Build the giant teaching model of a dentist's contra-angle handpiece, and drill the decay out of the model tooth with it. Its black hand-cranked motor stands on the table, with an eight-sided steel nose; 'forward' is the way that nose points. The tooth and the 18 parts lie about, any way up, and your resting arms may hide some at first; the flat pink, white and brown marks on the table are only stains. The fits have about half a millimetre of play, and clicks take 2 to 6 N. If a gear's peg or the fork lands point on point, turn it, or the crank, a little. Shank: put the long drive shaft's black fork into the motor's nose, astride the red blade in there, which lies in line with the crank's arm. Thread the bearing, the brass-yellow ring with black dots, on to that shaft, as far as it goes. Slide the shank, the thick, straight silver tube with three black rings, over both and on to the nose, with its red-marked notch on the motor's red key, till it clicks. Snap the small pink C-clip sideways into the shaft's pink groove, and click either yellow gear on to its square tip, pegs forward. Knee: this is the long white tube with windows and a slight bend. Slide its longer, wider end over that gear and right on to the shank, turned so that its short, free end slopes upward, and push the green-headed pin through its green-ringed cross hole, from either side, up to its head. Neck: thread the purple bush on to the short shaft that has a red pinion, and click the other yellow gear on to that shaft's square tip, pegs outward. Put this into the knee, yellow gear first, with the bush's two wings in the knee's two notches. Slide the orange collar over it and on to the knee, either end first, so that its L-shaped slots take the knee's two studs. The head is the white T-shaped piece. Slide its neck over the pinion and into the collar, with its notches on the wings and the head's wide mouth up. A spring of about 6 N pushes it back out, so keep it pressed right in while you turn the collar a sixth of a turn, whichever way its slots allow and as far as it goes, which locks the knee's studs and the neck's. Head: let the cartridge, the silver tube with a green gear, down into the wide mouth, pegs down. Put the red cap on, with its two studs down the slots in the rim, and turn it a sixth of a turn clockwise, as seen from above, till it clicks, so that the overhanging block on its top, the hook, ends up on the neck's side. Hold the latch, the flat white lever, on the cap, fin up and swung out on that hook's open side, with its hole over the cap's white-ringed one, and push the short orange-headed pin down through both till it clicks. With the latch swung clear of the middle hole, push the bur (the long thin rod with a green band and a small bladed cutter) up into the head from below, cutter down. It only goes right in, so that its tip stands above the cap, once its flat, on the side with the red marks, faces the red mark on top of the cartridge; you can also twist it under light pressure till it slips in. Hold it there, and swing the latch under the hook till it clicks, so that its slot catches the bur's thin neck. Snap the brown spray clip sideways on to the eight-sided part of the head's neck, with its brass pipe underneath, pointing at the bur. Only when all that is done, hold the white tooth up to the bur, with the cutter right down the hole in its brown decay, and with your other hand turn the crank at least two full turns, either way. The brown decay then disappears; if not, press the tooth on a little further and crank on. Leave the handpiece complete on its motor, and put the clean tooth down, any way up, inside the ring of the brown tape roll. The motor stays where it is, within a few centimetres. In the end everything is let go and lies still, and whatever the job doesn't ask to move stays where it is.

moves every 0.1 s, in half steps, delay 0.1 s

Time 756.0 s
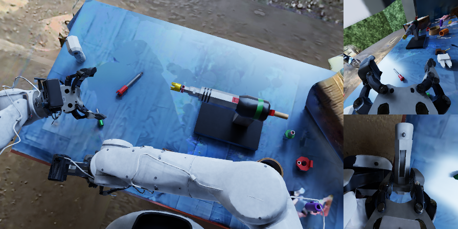C572 R437712277451587504510501599043e538626255 L456672325598495517518536409120e377637248

R500500500500500500460
R500500500500500500460
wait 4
R502492499 L479492500
R502486499 L458484497
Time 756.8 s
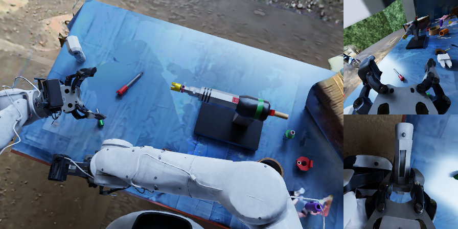C572 R438711277452587504510501599043e539625255 L456672325598494517518536409120e376636247

R508470508 L418470498
R518460518502504499490 L393458497
R539448541502508499490 L406464499
R553442556502512501490 L434476500
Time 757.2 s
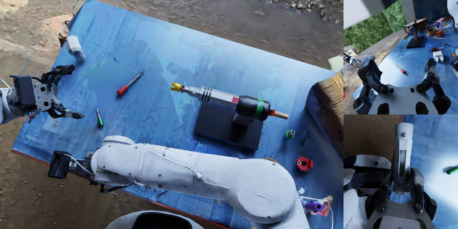C572 R441705280452588505512501599043e544622256 L438665325598494517518537409120e372632245

R569438576502516501490e563472503 L468488499
R577440582502516499490 L485496500
R578442586502516501490
R577442588502516501490
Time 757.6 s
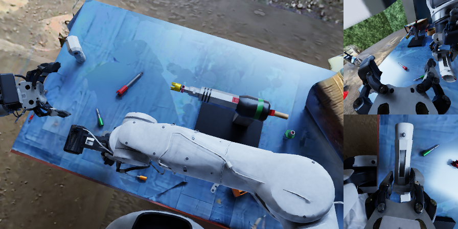C572 R456694295453587512523499597043e554616256 L435663325598494517518537409120e370630244

R576446593502512499490
R575450597502508499490
R572456602502506501490
R572458607
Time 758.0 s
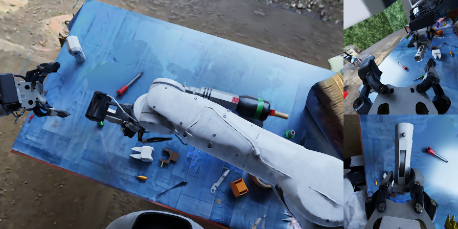C572 R471685313454587514528499596043e559612256 L434663325598495517518537409120e370630244

R566464600
R557470592
R540480568
R530486554
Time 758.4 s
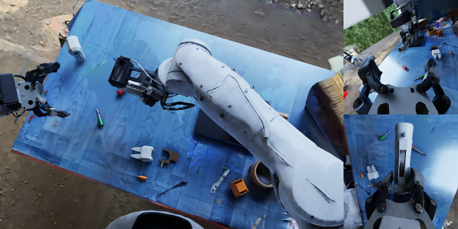C572 R483679331454587516529498596043e556611256 L434663325598495517518537409120e370630244

R515494531
R507498519
R502500506
R499498502
